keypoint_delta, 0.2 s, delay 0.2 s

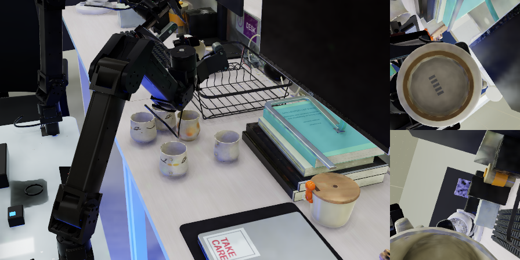R -5 464 1259, 12 -14 98, 26 96 10, 63. L -66 433 1331, 64 32 -70, 71 -59 37, 87. Camera 674, 0 50 87, 100 0 0

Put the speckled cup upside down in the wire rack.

R500500500504516502496484498 L530520476502497498494500495
